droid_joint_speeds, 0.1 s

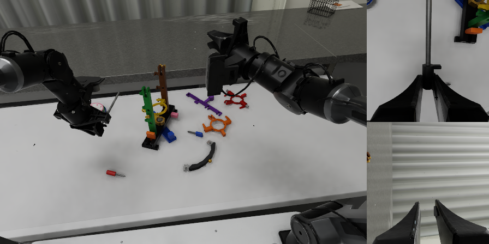R joints 13 65 -38 -34 -31 -58, 340 -137 329, 89 46 7, -7 -1 100, 16. L joints -18 88 -64 -11 53 6, 301 171 123, 21 -18 -96, -34 -93 10, 13. Camera -172 -31 582, 72 -4 -70, -9 -99 -4

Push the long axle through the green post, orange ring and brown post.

[-0.05, 0.13, -0.14, -0.31, -0.25, -0.15, 0.84, 0.03, -0.34, 0.04, -0.37, -0.01, 0.21, 1.00]
